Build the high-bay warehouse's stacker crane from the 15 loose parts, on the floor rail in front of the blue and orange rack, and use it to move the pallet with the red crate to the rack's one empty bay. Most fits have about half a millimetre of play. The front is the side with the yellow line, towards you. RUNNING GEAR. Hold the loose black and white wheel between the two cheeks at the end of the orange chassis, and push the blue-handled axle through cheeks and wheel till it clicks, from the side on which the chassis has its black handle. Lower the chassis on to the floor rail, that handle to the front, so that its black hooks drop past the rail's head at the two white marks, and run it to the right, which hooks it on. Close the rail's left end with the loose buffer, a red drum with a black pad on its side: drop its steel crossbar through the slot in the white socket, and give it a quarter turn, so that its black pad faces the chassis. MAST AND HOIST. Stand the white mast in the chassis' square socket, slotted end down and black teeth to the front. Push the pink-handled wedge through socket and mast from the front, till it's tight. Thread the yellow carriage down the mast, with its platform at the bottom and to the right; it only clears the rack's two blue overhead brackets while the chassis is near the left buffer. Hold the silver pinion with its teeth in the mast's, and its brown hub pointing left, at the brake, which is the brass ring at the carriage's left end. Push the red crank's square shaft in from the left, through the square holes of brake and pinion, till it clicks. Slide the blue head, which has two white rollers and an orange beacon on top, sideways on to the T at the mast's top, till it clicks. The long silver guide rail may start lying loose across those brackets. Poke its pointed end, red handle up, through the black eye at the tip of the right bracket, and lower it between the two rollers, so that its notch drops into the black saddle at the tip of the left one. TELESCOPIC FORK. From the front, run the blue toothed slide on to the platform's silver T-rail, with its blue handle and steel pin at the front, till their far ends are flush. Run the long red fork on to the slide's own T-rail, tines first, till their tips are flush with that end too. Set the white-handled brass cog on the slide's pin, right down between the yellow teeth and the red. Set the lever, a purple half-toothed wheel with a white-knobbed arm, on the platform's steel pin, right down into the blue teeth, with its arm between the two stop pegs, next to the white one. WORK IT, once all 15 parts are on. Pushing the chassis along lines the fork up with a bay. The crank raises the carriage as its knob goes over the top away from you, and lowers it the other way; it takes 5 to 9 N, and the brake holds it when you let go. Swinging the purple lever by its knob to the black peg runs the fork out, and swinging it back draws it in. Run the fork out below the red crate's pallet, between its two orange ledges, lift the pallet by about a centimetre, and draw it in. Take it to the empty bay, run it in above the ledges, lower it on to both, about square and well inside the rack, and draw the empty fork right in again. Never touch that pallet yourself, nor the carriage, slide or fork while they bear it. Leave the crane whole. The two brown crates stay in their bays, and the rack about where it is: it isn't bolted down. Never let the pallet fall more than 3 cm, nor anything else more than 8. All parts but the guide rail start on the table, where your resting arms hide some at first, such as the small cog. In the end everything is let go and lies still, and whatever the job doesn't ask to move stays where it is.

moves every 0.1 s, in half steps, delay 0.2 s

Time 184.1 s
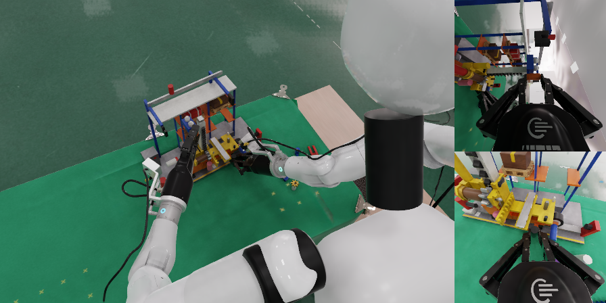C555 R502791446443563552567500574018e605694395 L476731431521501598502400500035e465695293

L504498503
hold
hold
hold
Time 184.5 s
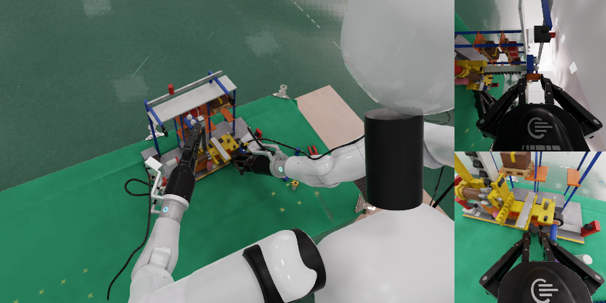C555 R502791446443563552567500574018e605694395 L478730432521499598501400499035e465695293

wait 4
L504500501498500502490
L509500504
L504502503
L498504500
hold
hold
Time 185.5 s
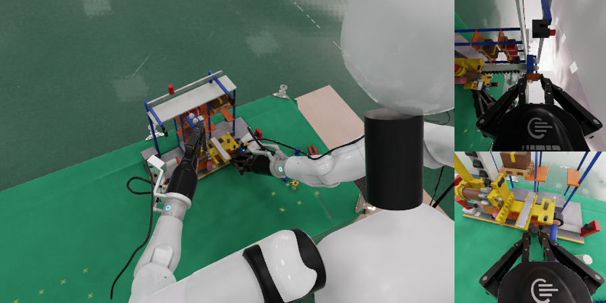C555 R502791446443563552567500574018e605694395 L479730432521500598501400500035e465695292

L500500502
L502500502
L504500503
L504502503
L507502505
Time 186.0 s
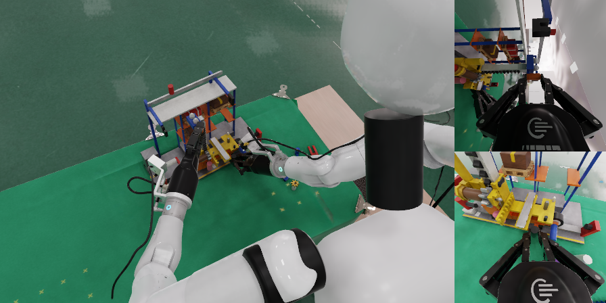C555 R502791446443563552567500574018e605694395 L480730433521500598501400500035e465695292

L513500508
L511500506
L511500506
L513500507
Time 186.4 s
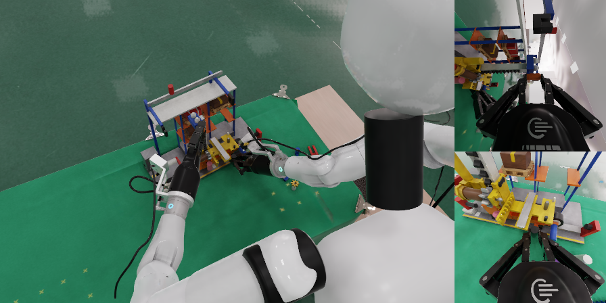C555 R502791446443563552567500574018e605694395 L481730434521501598502400500035e466696292

L513498507
L507498503
hold
hold
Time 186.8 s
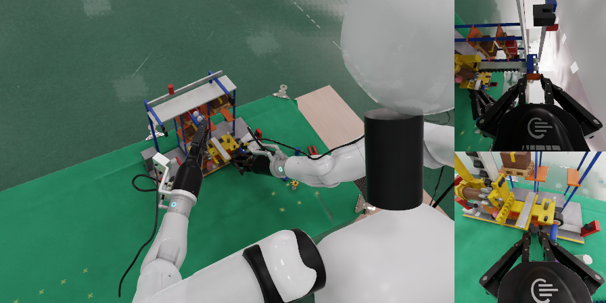C555 R502791446443563552567500574018e605694395 L483730435521501598501400500035e466696293

hold
L506500503500502502490
L511500506
L515500507498504502490
L515500507
L513500505
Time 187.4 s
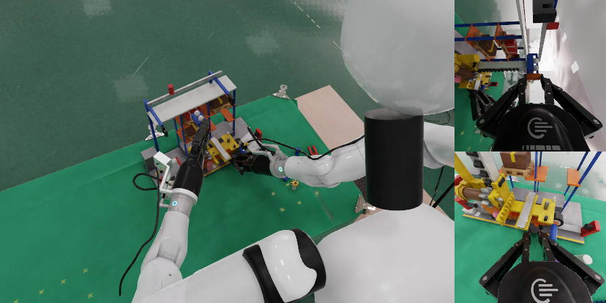C555 R502791446443563552567500574018e605694395 L484730436522501598502400501035e466696293

L514500501
L519500497
L521500498
L525500499
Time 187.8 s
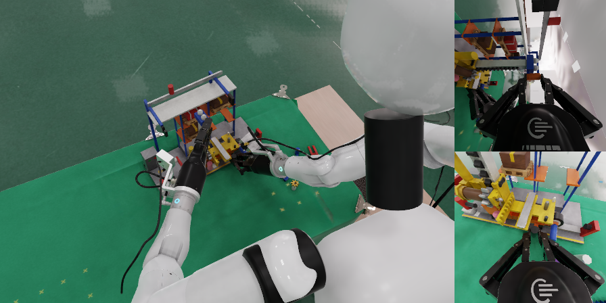C555 R503791446443563552567500574018e605694395 L486730436522502598503400501035e466696293

R496500497 L527500497
R496500497 L527500497
R496500497 L523500498
R496498497 L520498500
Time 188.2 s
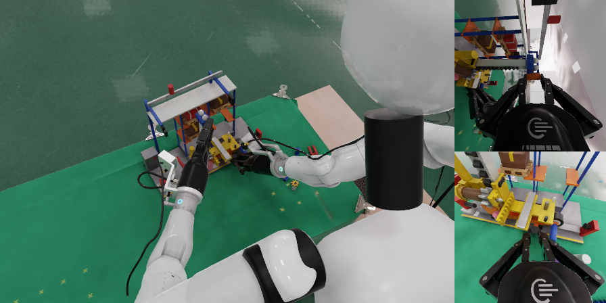C555 R503791446443563552567500574018e605694395 L487730436521502598503400502035e467697292

R496498497 L520500500
R494498497 L520500500
R494498497 L520500500
R494498497 L520500500
R494498497 L518500499
R498500500 L507500497500502500490
R502500502 L494500497500500500490
R502500502500500500514 L496498497500500500514
R500500502500502500511 L498498498500500500512
R500500500500502500508 L498500498500500500510
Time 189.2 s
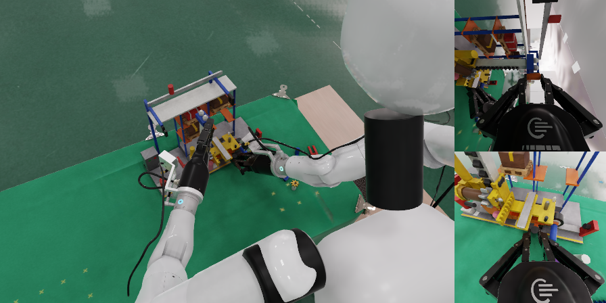C555 R503791446443563552567500574019e605694395 L487730436521502598502400502035e467697292

R496500497 L496504497
L496504497
L496504499
L496504499
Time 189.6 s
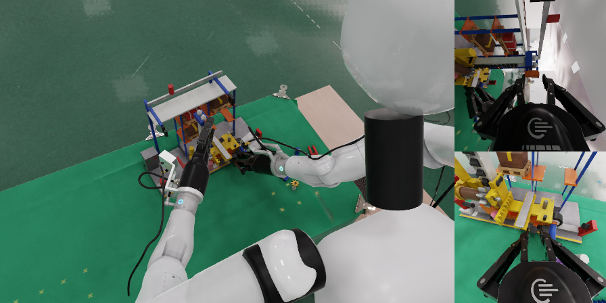C555 R504791447443563553568499574028e605694395 L487730436521502598502400501046e467697291

R513482484 L493502474
R530466471 L489500449
R549462477506492511508 L477486447501502516490
R561466487512486523507 L469468460501506529490
R583484489513484519505 L466460475502506531493
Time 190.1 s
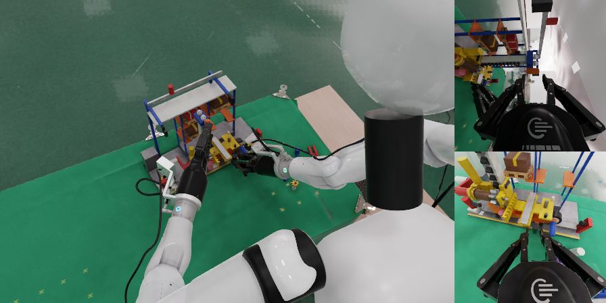C555 R505786442441562552567501574030e611694395 L485730430521502598504400502044e465694287

R585492483510484514500 L471470482500506531500
R571492489508488510500 L480474488501504525500
R575500490507492503500 L477472494504504523500
R574502485504496501500 L477476494504504523500
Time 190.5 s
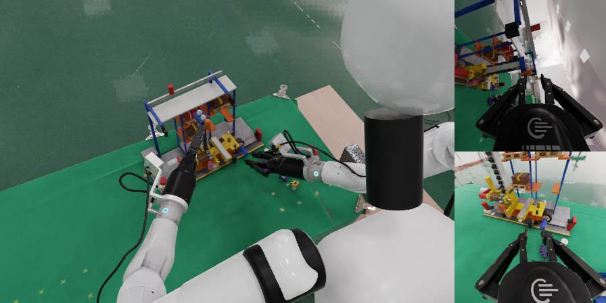C555 R518781440428549549559506580035e634696390 L480723425524506597524403500037e459686281

R580506486504498499500 L473472493505502525500
R548502493 L485480495503502517500
R549504491 L482484499505502515500
R561502489 L476482500507502520500e500498500
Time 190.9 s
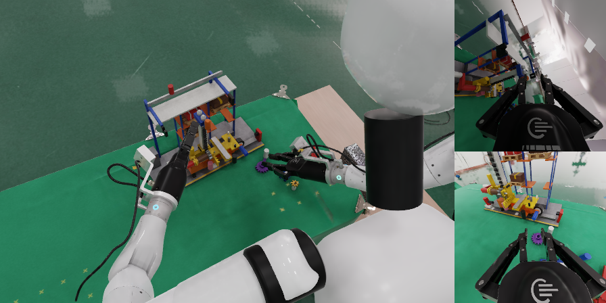C555 R532781437426546549557505582035e646694385 L475718423525507597539408497037e456681280

R580508486 L469476500508502524500
R550506491 L484484499505502515500
R550504491501500496500 L482488501508502514500
R561500489 L479484502511502518500
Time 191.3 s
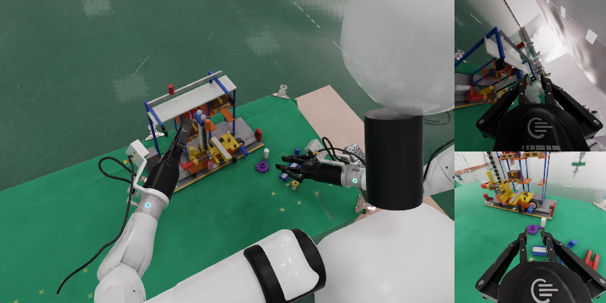C555 R543782435426546549557505582035e652691383 L470714423525506597550414492036e455680279

R578506484501502496500 L473482505510502522500
R550506491 L487486504506502513500
R549504491498502498500 L491492506506502513500
R559502489498502498500 L491494506508504520500
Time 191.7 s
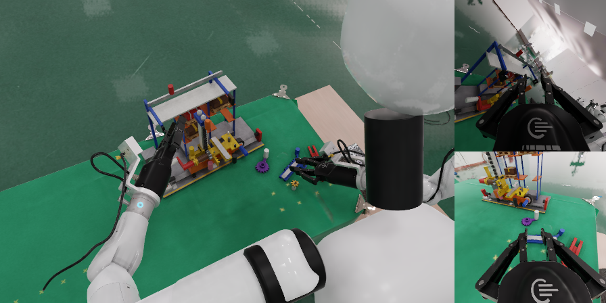C555 R554782434427547550558503581035e658687381 L466712424526504597560421487036e454680282

R578506486499502494500 L488492510508506522500
R549504489 L497494507506504513500
R549506491501502496500 L500496510503504515500
R557510486498504498500 L502500513502506521500
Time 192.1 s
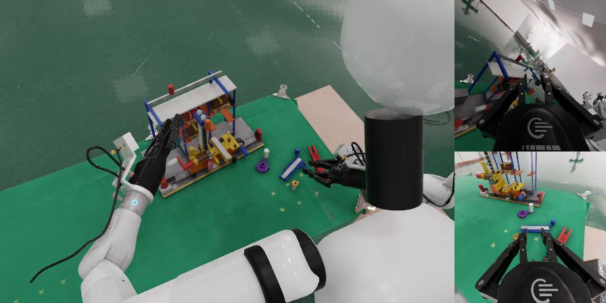C555 R566783432429549550559503581035e662684380 L463710425527503596569430482036e454680285

R577520482497504493500 L497496518504508523500
R572528485501504494500 L497500518504508523500
R567534488501506496500 L500502520503506525500
R563542481501506496500 L502502521501506525500
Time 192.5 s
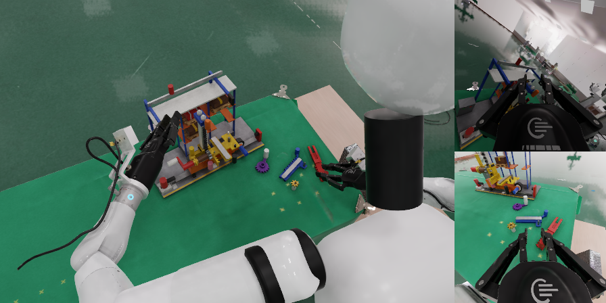C555 R577785430432551552562502579035e665682377 L462710428530505595577440478036e453680289

R533524486 L500502512501504514500
R508510489 L494504521502504521500
R496498497 L496510532502506531500
L493506546504504535500
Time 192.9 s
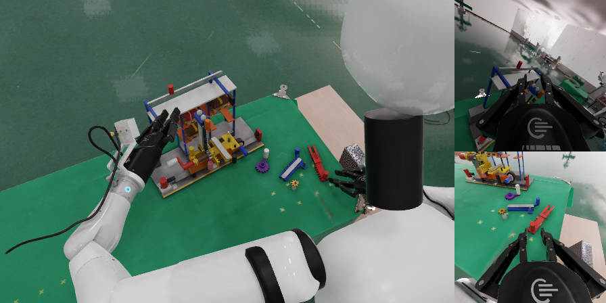C555 R587791428435553555564500577035e665685374 L461710431532508594585453475036e451678294

L491512549504502535500
L493514550504502533500
L492512545503502529500
L495510538502502523500
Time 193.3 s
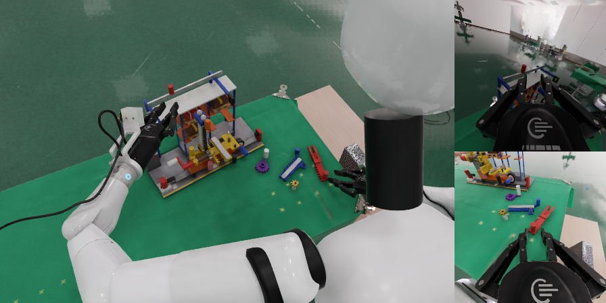C555 R587791428435552555564500577035e665685374 L459712439532513594593476472036e451677301

L498506522502500513500e507508520
L499506518502500511500e508510514
L497506518502500511500
L496502520502500511500
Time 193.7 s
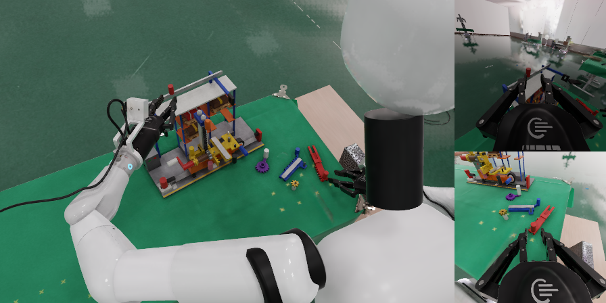C555 R587791428435552555564500577035e665685374 L458713446530516594595489471036e451677307

L497502516502500511500
L497502516502500511500
L497504516500500508500
L497502516500500508500
